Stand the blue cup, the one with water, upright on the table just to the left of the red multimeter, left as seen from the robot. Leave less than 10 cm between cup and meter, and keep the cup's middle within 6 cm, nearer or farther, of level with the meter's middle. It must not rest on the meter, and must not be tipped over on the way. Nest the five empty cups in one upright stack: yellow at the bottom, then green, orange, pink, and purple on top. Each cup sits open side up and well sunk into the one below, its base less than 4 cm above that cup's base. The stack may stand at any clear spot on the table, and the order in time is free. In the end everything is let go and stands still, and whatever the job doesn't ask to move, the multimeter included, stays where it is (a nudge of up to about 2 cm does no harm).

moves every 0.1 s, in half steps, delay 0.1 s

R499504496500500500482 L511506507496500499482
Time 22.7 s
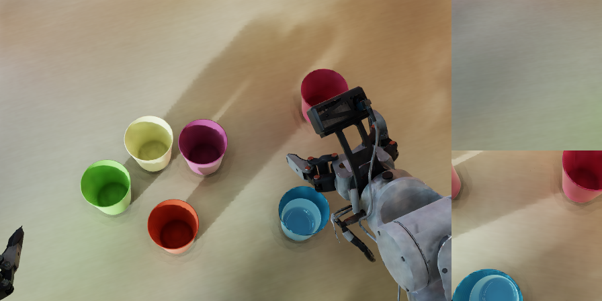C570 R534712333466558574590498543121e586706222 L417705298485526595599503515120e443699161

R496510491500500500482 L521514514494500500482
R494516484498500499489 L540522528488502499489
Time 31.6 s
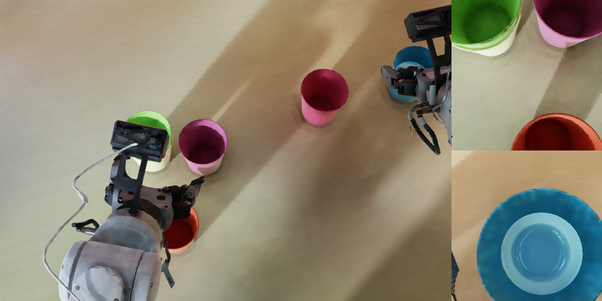C570 R576741378482564574597500524102e589698252 L476728324513567573598500482102e444701204

R505452497 L511508468
R505466491 L507506475500504500500
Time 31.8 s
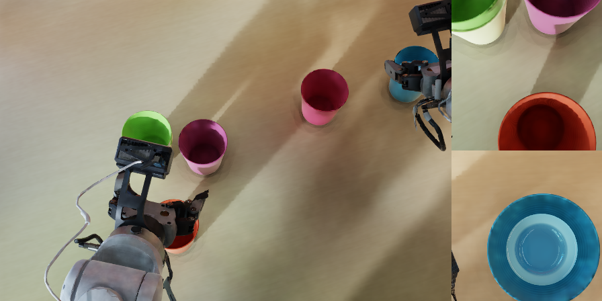C570 R576734377482564574597500524102e590698252 L478728319515566574598500479102e443702199

R507472483 L506502479
R509472484 L507504481
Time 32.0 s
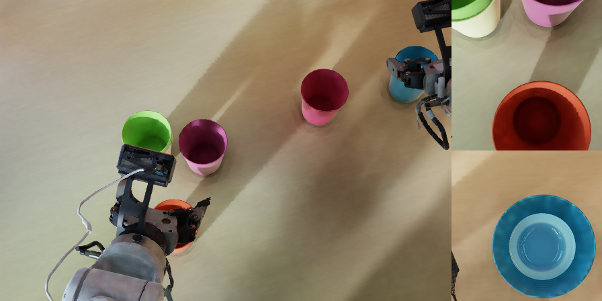C570 R576731376482564574597500524102e591698251 L479729317516566574598500478102e443702197

R506478485 L506504485502502501500
R505482489 L504504487
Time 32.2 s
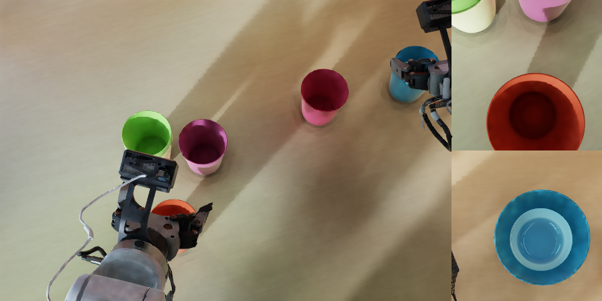C570 R576728374482564574597500524102e591699250 L480729315517565574597500478102e443703195

R505486491 L503504488
R505492495 L502502492
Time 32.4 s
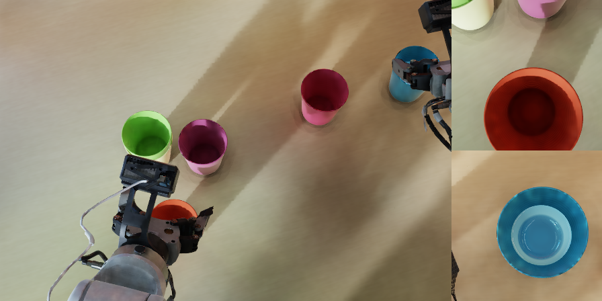C570 R577726373482564574597500524102e592699249 L480729314517565574597501477102e443703194

R505494495 L502502492
R504492493 L503502488501502498500
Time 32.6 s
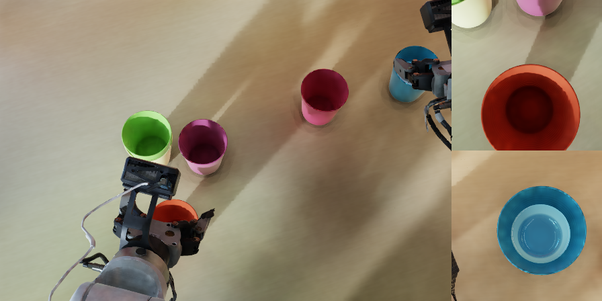C570 R577726373482564574597500524102e592699248 L480729313517565574597501477102e443703194

R505488491 L504502487
R505488491 L502504486
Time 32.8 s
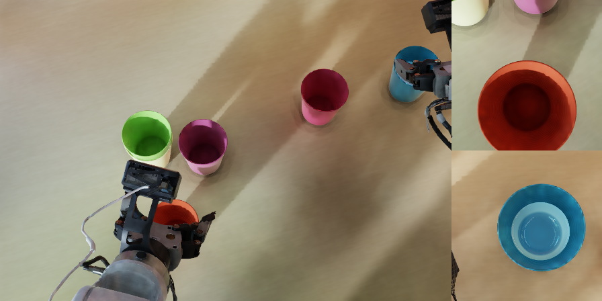C570 R577725372482564574597500524102e592699248 L481729313518565574597500476102e442703193

R505494495 L502502492
L501502496
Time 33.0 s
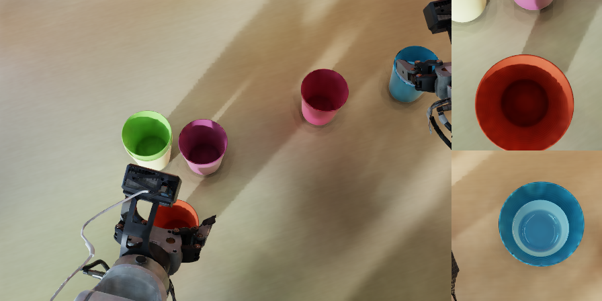C570 R577724371482564574597500524102e593699248 L481729311518565574597500476102e442703192

hold
hold
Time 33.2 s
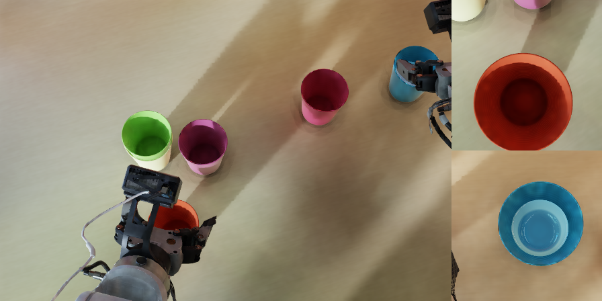C570 R577724371482564575597500524102e593699247 L481729311518565574597500476102e442703191

R492502498 L498514499
R484502498 L498526499
R468506495500496500500 L499550498
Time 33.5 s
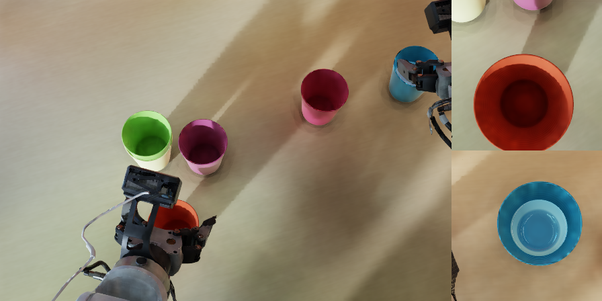C570 R578723371482564575597500524102e593699247 L481730311518564575597500476102e442703191

R462508494500494500500 L499564498
R454508494500492500500 L497554495
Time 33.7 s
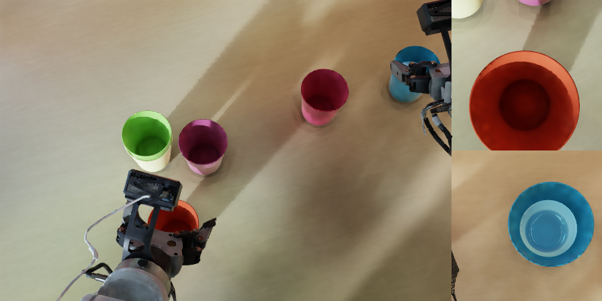C570 R575724371482564574597500524102e592700247 L481734312518564575597500476102e442703190

R450508494500492500500 L499538496
R447506496500492500500 L501518498500502500463
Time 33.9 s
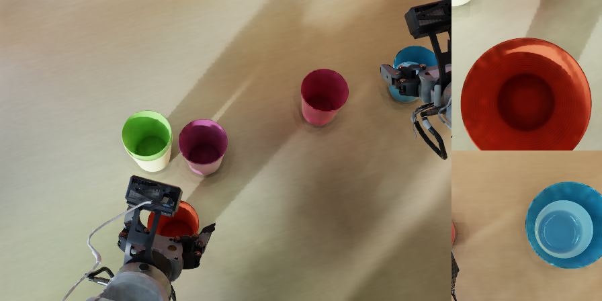C570 R571725370480564574596499527102e591700247 L481740311518564574597500476102e442703190

R447504496499492502500 L501508498500502500463
R447504496499490502500 L500502500500500500476
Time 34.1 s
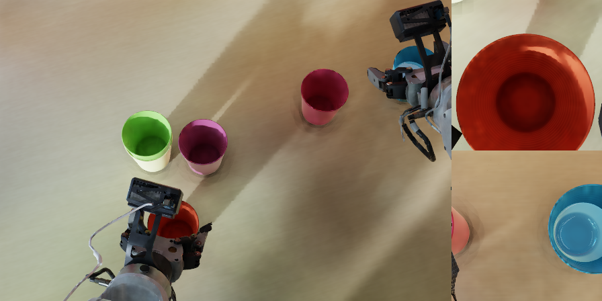C570 R565726369477565573595500530102e589700247 L481741311519564574597500476086e442703189

R448506494500490500500 L500502500500500500483
R448506494500492500500 L500490500500500500483
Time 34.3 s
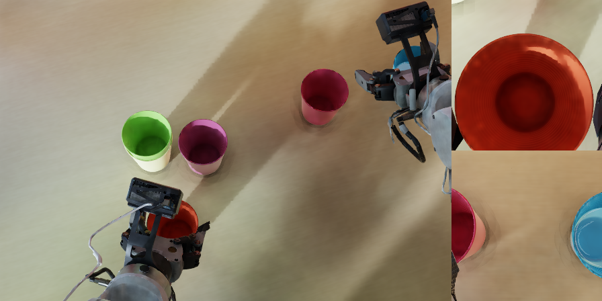C570 R560726369475565572594500533102e588701247 L481741311519564574597500476083e442703189

R447506496502492501500 L500478500498500499484
R451504497502490501500 L497452510
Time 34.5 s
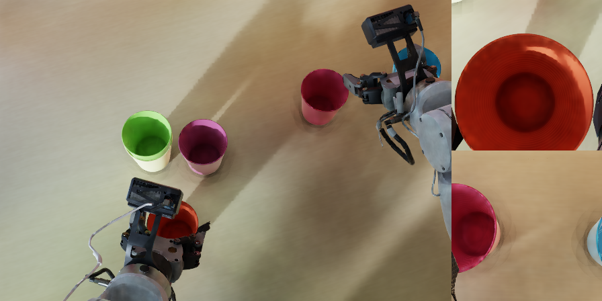C570 R555727368473565571593500536102e587701248 L481741311519565574597500476083e442703190

R455506496500492500500 L494432521
R466504497 L492438523
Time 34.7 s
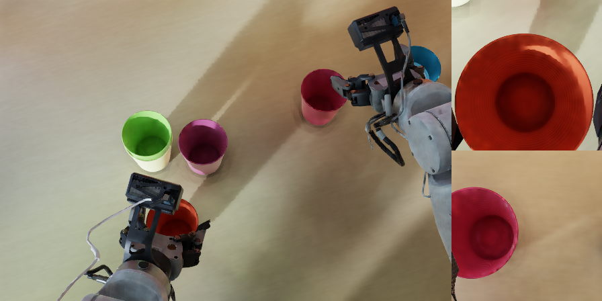C570 R552727368471564571592500538102e586701248 L481738311519566573597500475083e442703190

R466504497500494500500 L491440526
R466504497500494500500 L490436530
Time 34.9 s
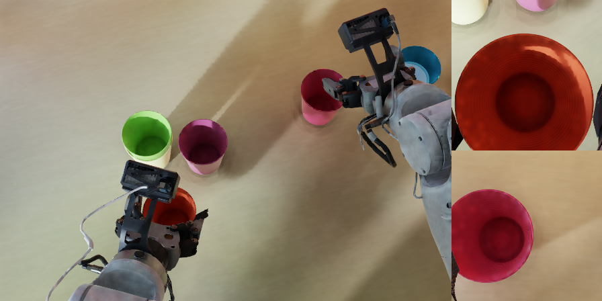C570 R549728368470565570592500539102e585702248 L480731313519565574597500475083e442703193

R466504497500494500500 L488430536
R469504498 L490440530
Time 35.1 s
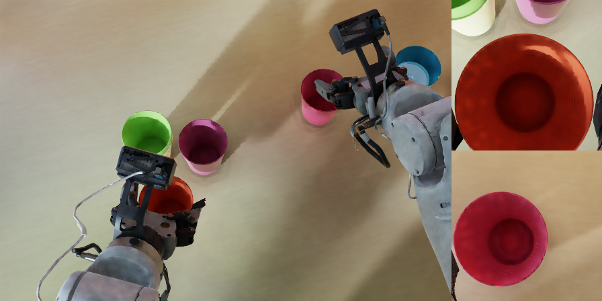C570 R545728367469565570591500542102e584702248 L479724316519565573597500475083e442702197

R476502497 L491450525
R480502499501498502500 L492458521
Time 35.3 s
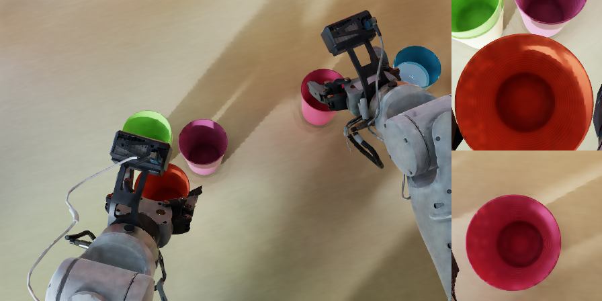C570 R542729367468565569591500542102e583702249 L478719319519565573597500475083e442701201

R482502499502496501500 L493466517
R486502498 L494472515
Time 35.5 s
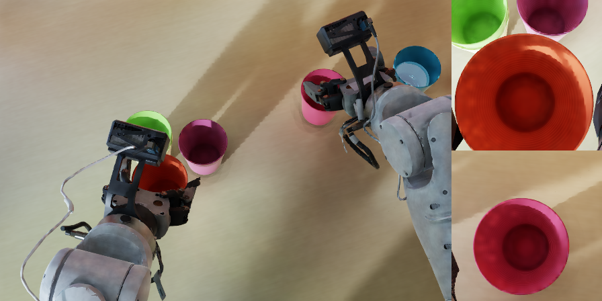C570 R541729367467564569590500543102e582702249 L478716320519565574597500475083e442701203

R488502499 L497476512
R492500500 L496486507
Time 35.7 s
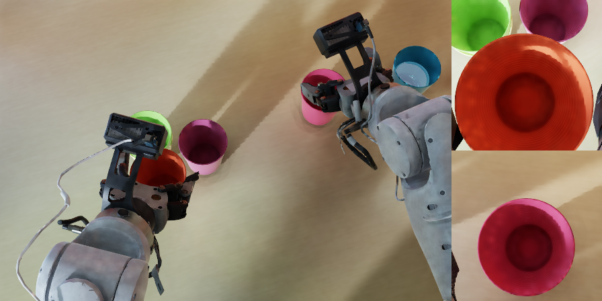C570 R540729367467564569590499544102e582702249 L477714321519565574597500475083e442700205

R490502499 L496488505
R488502499 L496486507
